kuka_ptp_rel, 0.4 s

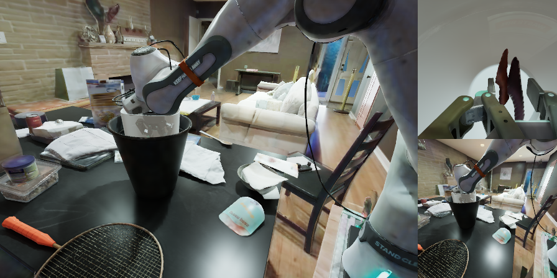R joints 7 33 1 -95 -25 135 -94, 726 41 179, 20 -26 -94, -87 -49 -5, 42. Camera 159 505 522, 52 -74 -41, -80 -59 6

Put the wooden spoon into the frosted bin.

PTP_REL {A1 3.05, A2 -6.82, A3 -1.30, A4 0.12, A5 -3.53, A6 -5.22, A7 2.63}
GRIP(42.0)
